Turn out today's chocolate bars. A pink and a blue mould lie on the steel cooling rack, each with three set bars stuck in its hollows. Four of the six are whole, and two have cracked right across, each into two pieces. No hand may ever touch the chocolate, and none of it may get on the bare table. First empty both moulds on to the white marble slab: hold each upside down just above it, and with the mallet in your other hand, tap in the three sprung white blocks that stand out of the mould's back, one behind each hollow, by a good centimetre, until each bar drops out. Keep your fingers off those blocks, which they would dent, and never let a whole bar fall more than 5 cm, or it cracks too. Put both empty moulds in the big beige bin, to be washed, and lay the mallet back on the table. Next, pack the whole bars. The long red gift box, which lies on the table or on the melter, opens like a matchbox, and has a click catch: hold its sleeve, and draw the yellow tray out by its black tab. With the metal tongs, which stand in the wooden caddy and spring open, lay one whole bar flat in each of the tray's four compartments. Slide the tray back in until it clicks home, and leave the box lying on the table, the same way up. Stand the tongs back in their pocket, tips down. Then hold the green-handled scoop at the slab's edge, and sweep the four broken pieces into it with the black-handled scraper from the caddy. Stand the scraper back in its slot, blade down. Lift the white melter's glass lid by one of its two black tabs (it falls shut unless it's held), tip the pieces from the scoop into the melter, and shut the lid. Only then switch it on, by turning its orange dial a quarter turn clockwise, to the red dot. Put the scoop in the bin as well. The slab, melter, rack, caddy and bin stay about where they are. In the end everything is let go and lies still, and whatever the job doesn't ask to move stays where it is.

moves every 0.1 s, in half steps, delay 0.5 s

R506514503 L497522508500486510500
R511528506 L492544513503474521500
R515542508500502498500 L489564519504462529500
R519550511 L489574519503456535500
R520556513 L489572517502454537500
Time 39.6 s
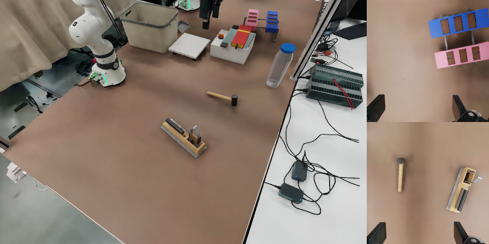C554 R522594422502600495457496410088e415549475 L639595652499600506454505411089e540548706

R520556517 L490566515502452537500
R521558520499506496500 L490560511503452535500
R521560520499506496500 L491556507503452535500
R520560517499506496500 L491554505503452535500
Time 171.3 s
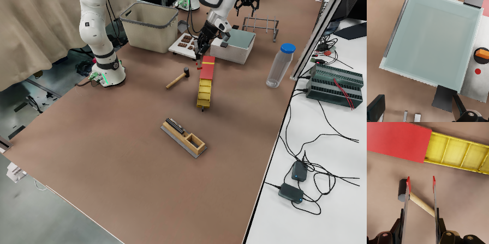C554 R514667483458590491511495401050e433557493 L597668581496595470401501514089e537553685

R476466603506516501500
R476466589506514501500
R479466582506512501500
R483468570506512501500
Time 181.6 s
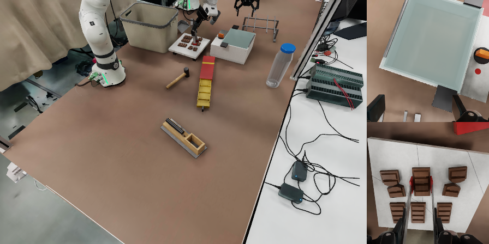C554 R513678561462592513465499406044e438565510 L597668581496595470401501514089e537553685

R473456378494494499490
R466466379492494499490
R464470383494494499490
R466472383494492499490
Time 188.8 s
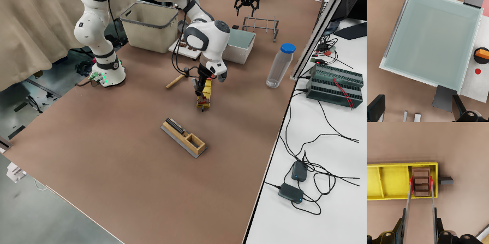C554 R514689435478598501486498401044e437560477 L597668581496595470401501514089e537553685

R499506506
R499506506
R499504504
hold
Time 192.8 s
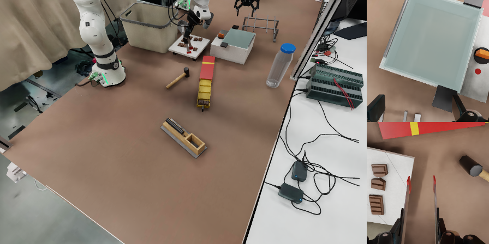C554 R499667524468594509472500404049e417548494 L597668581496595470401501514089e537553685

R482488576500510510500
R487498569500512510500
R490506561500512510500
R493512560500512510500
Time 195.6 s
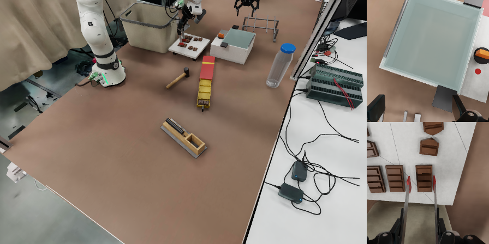C554 R490674558462591515462499408049e423552503 L597668581496595470401501514089e537553685

hold
hold
hold
R498506498
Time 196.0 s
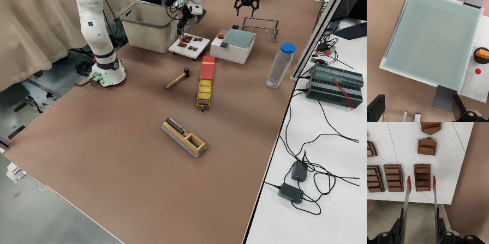C554 R490674558461591515462499408049e423552503 L597668581496595470401501514089e537553685

R497514495502500498500
R497518495
R498524498
R500528498
R502530498
R504530499
R506528499
R506524501
R506520501505500495500
R506516501505500495460
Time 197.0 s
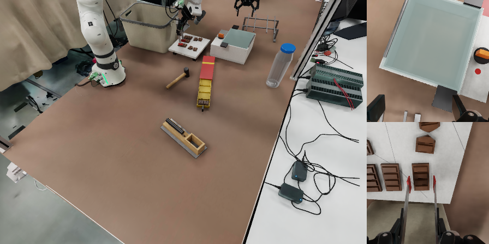C554 R489675558460591515462498408049e423552503 L597668581496595470401501514089e537553685

R506514499505498495460
R506514499503498494460
R507514497503498494460
R507514497503500496460
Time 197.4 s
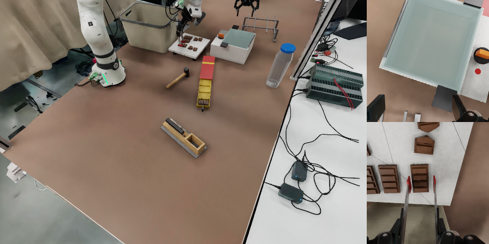C554 R489677558460590515461498408049e424553503 L597668581496595470401501514089e537553685

R504512499503500496460
R502508498
R500506498
hold
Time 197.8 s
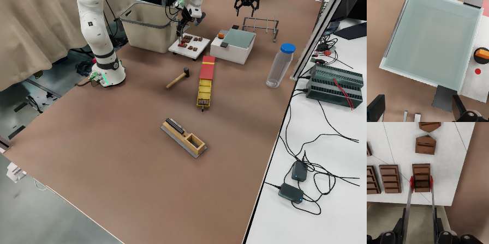C554 R489677558460590515461498408044e424553503 L597668581496595470401501514089e537553685

hold
hold
hold
hold
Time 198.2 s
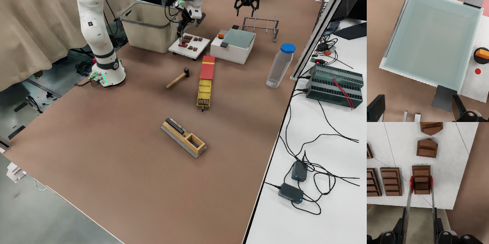C554 R490678558461591516461500408044e424553503 L597668581496595470401501514089e537553685

hold
R500482500
R500464500
R506438477498496498490
R511414455498494498490
R517416430496492497490
R517426407494490499490
R516444399494490499490
R514460395494490501490
R512470395494490501490
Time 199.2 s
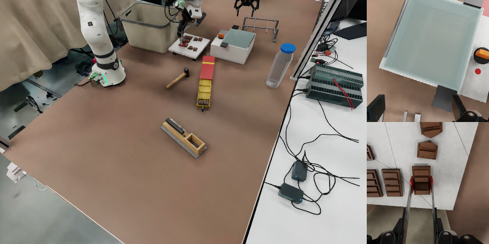C554 R491677557463591517461502408044e423552502 L597668581496595470401501514089e537553685

R510474398492490501490
R510474398492490501490
R510474398492490501490
R510472400494492501490
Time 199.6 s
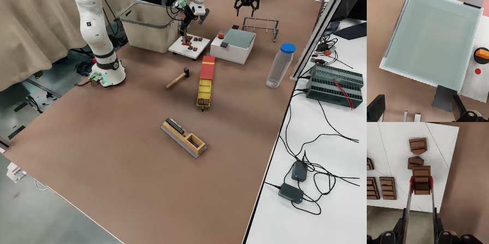C554 R496670546466593517464504407044e420550499 L597668581496595470401501514089e537553685

R512474399494492501490
R512474397494490501490
R512476399494490501490
R514476401494490501490
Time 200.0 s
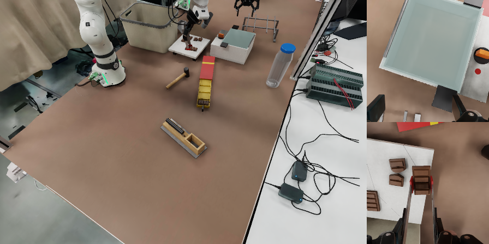C554 R500670532468594515467503406044e419549496 L597668581496595470401501514089e537553685

R515478401494490501490
R517480403494492501490
R521480402492492501490
R528484401492492499490
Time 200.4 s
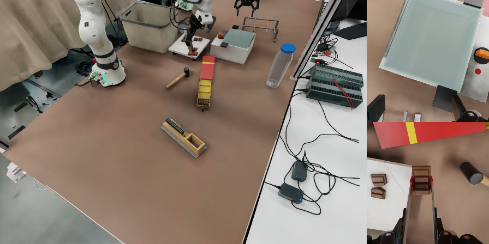C554 R504670517470594513470504405044e420549493 L597668581496595470401501514089e537553685

R532484402492490499490
R536490400494490499490
R540494399494492499490
R542496401494492499490
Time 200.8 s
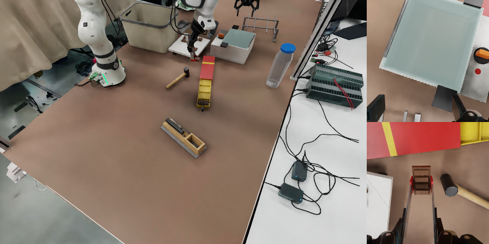C554 R506670504471595512473504404044e420549490 L597668581496595470401501514089e537553685

R542500399492492499490
R542500399492492499490
R542500401492492499490
R540502399492492499490
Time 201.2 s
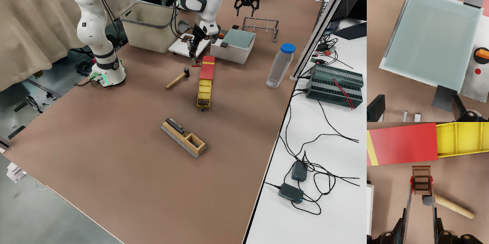C554 R508671490473596510476503403044e421550488 L597668581496595470401501514089e537553685

R540504397492492499490
R538506399492492499490
R535510406494492499490
R529512418494492501490
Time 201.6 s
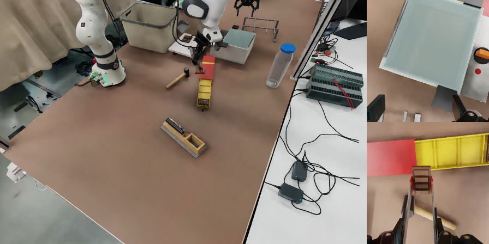C554 R512673476475596509479503402044e424551485 L597668581496595470401501514089e537553685

R527512431494492501490
R521512447494494501490
R517512458492494501490
R513508466491494503490
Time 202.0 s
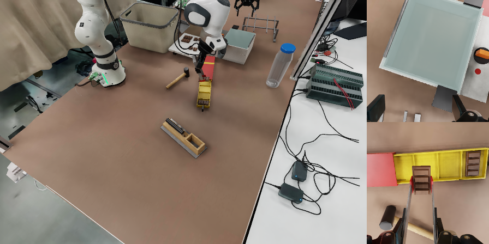C554 R515676463477597508481503402044e428554482 L597668581496595470401501514089e537553685

R511504471493496503490
R510502473493496503490
R508500473493496503490
R508500473494496501490
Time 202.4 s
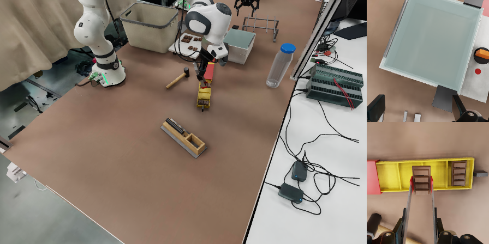C554 R517680454479597507484504401044e431556480 L597668581496595470401501514089e537553685

R506502473494496501490
R506498477493496503490
R505494481493498503490
R504490485495498503490
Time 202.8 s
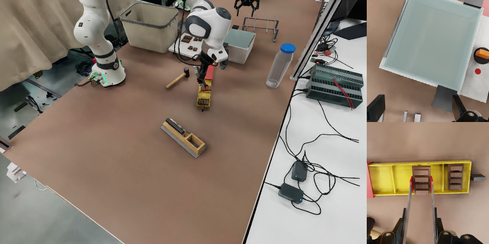C554 R517683452479598506485503401044e433557479 L597668581496595470401501514089e537553685

R504486486495498503490
R504484486495498503490
R504484486495498503490
R506484489495498503490
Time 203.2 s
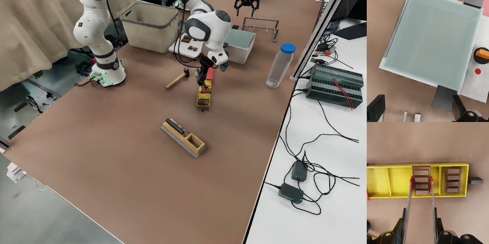C554 R518685450480598506486503401044e433558479 L597668581496595470401501514089e537553685

R505486493
R500490498
R498494502
R497500504
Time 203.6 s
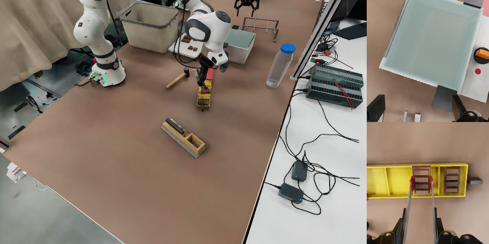C554 R518685449480598505486502401044e434558478 L597668581496595470401501514089e537553685

R497502504
R500504502
hold
hold
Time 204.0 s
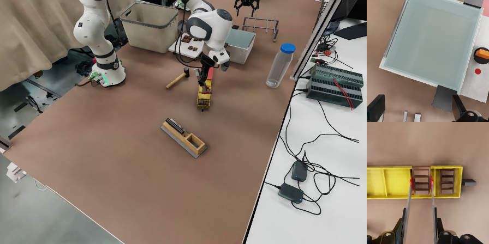C554 R519683448480598503487501401044e434558478 L597668581496595470401501514089e537553685

hold
hold
hold
hold
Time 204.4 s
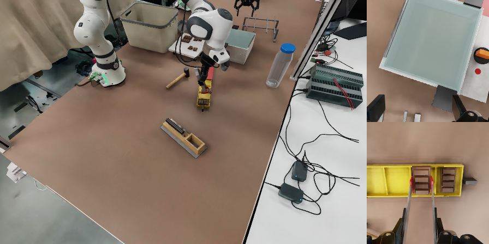C554 R518683448478598503488501401044e434558479 L597668581496595470401501514089e537553685

R493508503499500496490
R487516504499500494490
R485522504499500494490
R485526504499500492490
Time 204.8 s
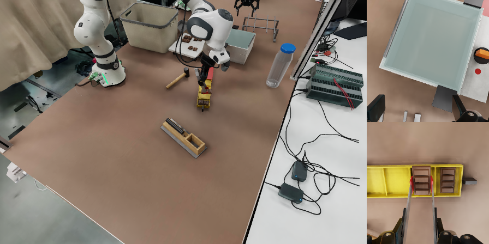C554 R518684448478598503487500401044e434558479 L597668581496595470401501514089e537553685

R487526504499500494490
R487526504499500494490
R489524504499500494490
R491524503499500494490
R491522503499500494490
R493520503499500494490
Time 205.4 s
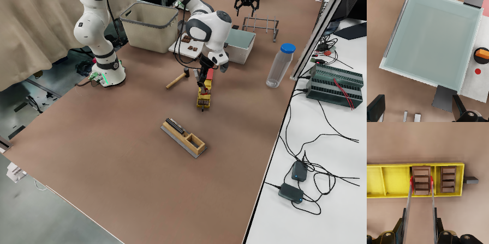C554 R517686448478598503486500401044e434558479 L597668581496595470401501514089e537553685

R493518503501500494490
R495516503501500494490
R497512504501500494514
R498510502499500492505
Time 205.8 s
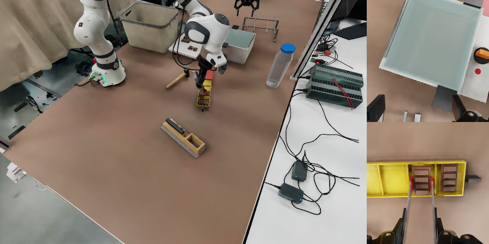C554 R516688449478598503486500401044e434558479 L597668581496595470401501514089e537553685

R500508502499500492505
R497508504501500492500
R495508503501500494500
R495504503
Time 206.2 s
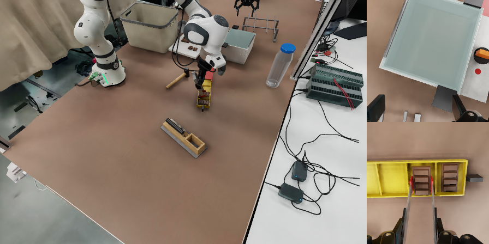C554 R515690449478597503486500401044e435559479 L597668581496595470401501514089e537553685

R495500503
R497496504
R497492504
R499492504
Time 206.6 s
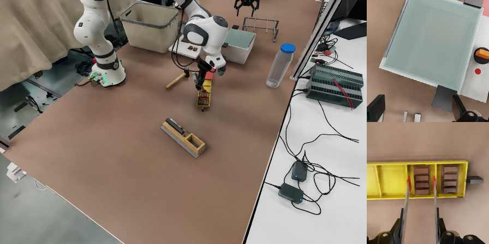C554 R515691449479598503486500401049e435559479 L597668581496595470401501514089e537553685

R508476503
R516460501
R516440527502502502500
R516424553503504507500
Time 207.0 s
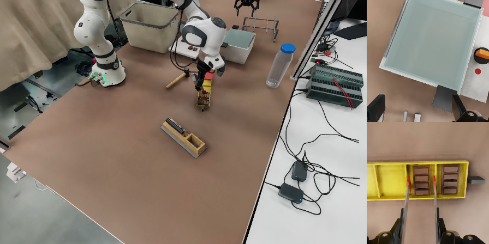C554 R515692449480598502486500401049e434558479 L597668581496595470401501514089e537553685

R508430580503508509500
R499442595502508510500
R493458598502508510500
R486470599502508512500
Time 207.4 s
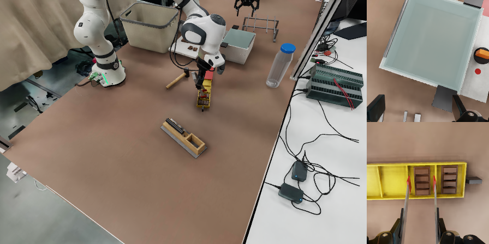C554 R516689449482598502486500401049e432557479 L597668581496595470401501514089e537553685

R481478598502510512500
R477480598502510510500
R473482597502510510500
R470480599502510510500
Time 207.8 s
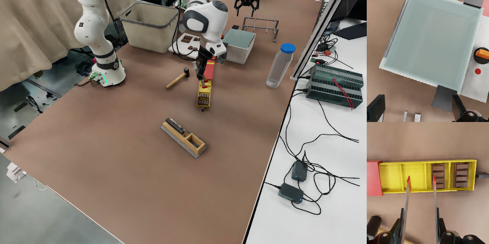C554 R517679459482598504485501401049e428554481 L597668581496595470401501514089e537553685

R471480597502510510500
R470480599502510510500
R470480599500510510500
R470480599500510510500
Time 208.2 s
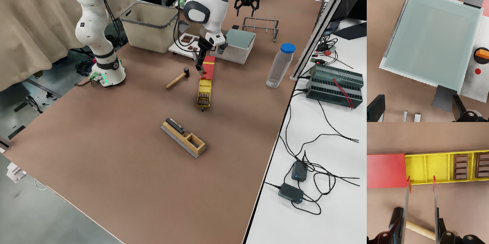C554 R516676473479598505482501402049e426552485 L597668581496595470401501514089e537553685

R470480599500510510500
R470480599502510510500
R473482597502510510500
R473482597502510512500
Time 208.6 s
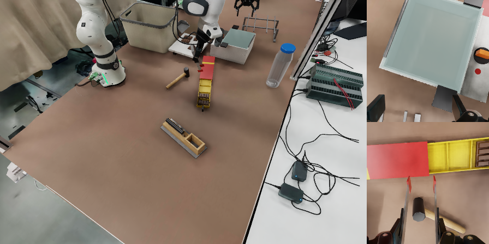C554 R513673487477597507479502402049e423551487 L597668581496595470401501514089e537553685

R473482597500510512500
R473482597500510512500
R475480597500508510500
R476480600500508510500
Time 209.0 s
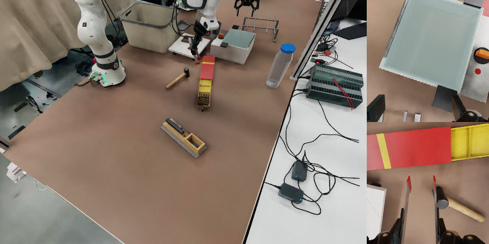C554 R510671501475597508476502403049e421550490 L597668581496595470401501514089e537553685

R477480598502510512500
R479480598502510512500
R481480598500510512500
R483480598500508512500
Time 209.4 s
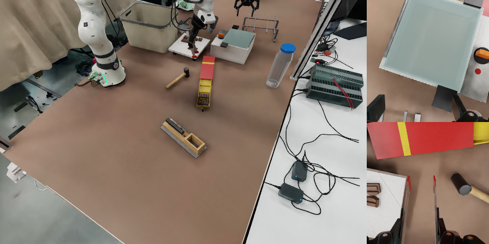C554 R507669516473596509472502404049e420549493 L597668581496595470401501514089e537553685

R484482601500508512500
R486484603500508512500
R488488603500510512500
R488494605502510514500
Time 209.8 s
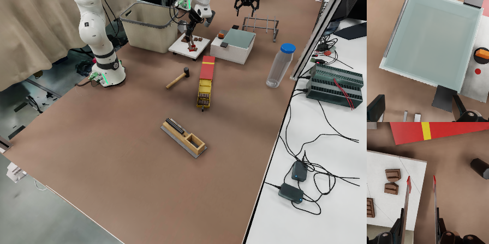C554 R503667530471595511469502405049e419549495 L597668581496595470401501514089e537553685

R488500605502510514500
R490504604502508514500
R496504576500506514500
R499512571500506512500
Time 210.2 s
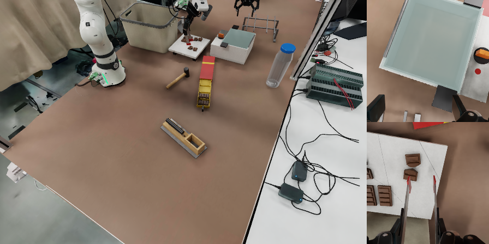C554 R499665543470595512466502406049e418549498 L597668581496595470401501514089e537553685

R500518563500506512500
R501520561500508512500
R502526553500506512500
R505530543500506510500
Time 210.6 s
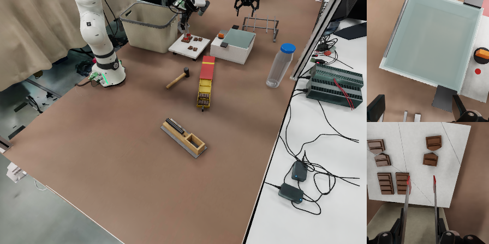C554 R496664557468594514463502407049e419550500 L597668581496595470401501514089e537553685

R509532536501506508500
R511532530501506506500
R512528528501504506500
R512526528501504506500
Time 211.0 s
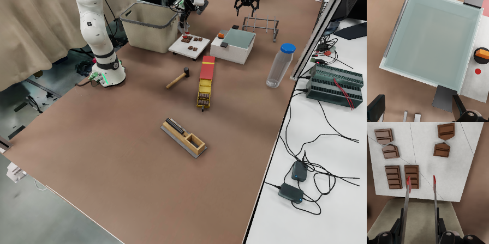C554 R495666564466593515462501408049e422552502 L597668581496595470401501514089e537553685

R511526530501504506500
R511526530501504504500
R512520528501504504500
R512516526501504504500
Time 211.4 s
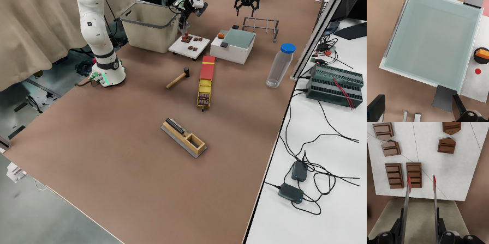C554 R494669566465592515461500408049e424553504 L597668581496595470401501514089e537553685

R510510524499504504500
R513508522499504504500
R513508522499504504500
R513508520501504504500
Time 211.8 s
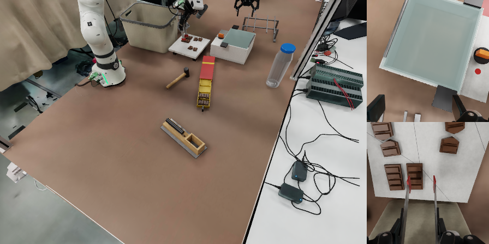C554 R494672567464592515461500408049e426554504 L597668581496595470401501514089e537553685

R509508518
R506508511
R503504507
hold
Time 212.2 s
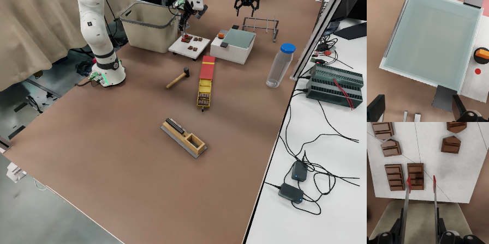C554 R494673568464592516460500408049e426554505 L597668581496595470401501514089e537553685

R496494497
R495492495
R493494495
R493494495
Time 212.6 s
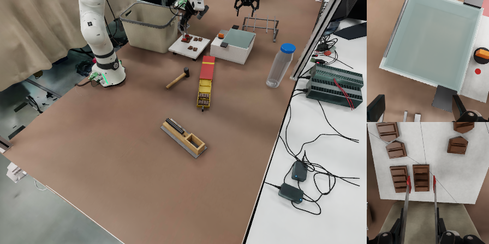C554 R495674570463592517459500409049e428556506 L597668581496595470401501514089e537553685

R495496495
R497496495
R497496495
R497496495
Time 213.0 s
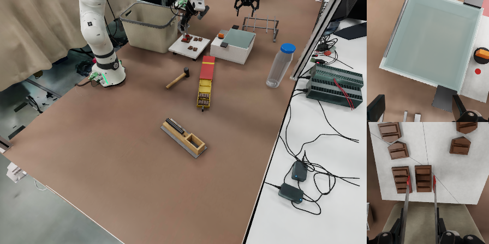C554 R496674571463591517459500409049e429557506 L597668581496595470401501514089e537553685

R497496495
R497498495
R497500495
R497502495
R496504497
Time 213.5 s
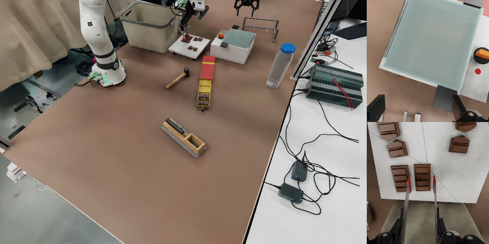C554 R495674571462591517459500409049e429557506 L597668581496595470401501514089e537553685

R496504497
hold
hold
hold
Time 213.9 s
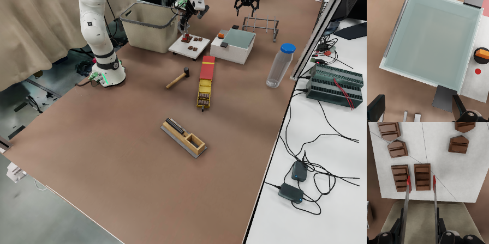C554 R495673571463591517459500409049e429556506 L597668581496595470401501514089e537553685

hold
hold
hold
hold
